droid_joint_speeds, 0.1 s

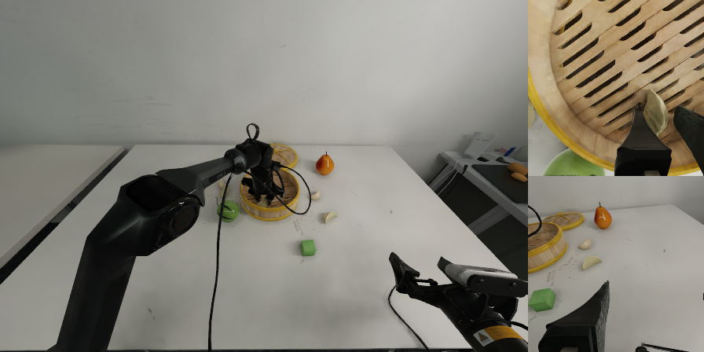R joints -2 0 1 -5 26 9, 171 -313 138, 92 -7 -38, -9 -99 -5, 100. L joints -33 132 -113 0 65 -9, 420 19 52, 12 -8 -99, -43 -90 2, 37. Camera 19 32 529, 74 -2 -68, -1 -100 2

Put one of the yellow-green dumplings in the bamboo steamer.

[0.00, 0.00, 0.00, 0.00, 0.00, 0.00, 0.00, 0.01, -0.06, -0.05, -0.01, 0.08, 0.01, 0.60]
